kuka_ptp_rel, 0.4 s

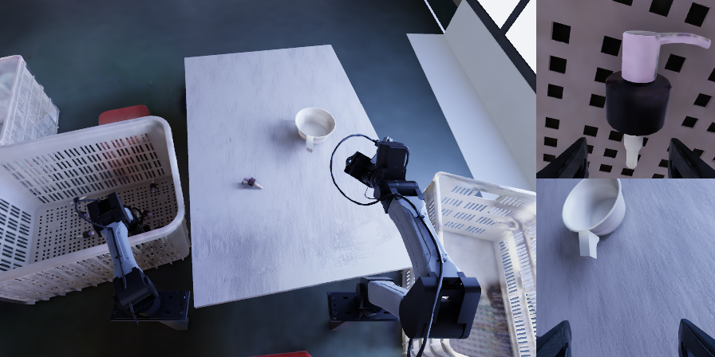R joints 0 67 54 -26 -6 29, 356 -295 636, 77 9 -63, -25 -87 -43, 65. L joints 33 191 117 -17 0 0, 338 530 34, -1 -1 -100, 54 -84 0, 51. Camera -160 -10 1344, 55 -2 -83, 0 -100 2

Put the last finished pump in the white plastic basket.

R: GRIP(65.8)
L: PTP_REL {A1 0.04, A2 -19.70, A3 -17.45, A4 -3.20, A5 0.15, A6 -0.01}
L: GRIP(61.6)
